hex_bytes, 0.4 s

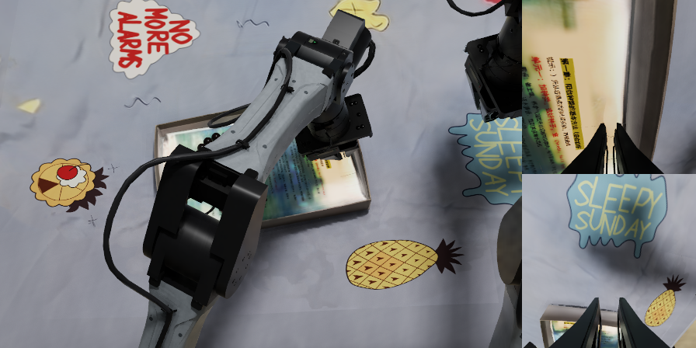R 259 703 404, 1 100 1, 27 1 -96, 17. L 80 829 410, 24 97 1, 95 -24 18, 8. Camera 1122, -4 91 41, 100 5 0

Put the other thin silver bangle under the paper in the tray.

8027FC8008068057F9D1D7FF7FA8108017FA7FEC31
